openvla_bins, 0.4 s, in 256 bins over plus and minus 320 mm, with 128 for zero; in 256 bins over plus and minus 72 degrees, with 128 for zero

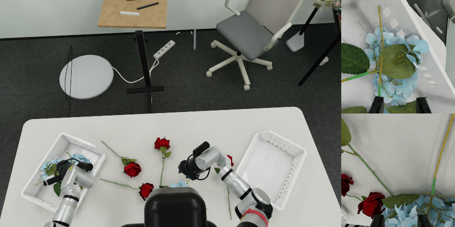R 70 317 1284, -43 49 76, 80 60 6, 36. L -567 296 1283, -68 4 73, -30 -93 -22, 35. Camera 1417, 0 -46 -89

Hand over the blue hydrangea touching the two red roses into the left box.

130 129 129 130 129 129 102 128 128 128 128 128 128 103
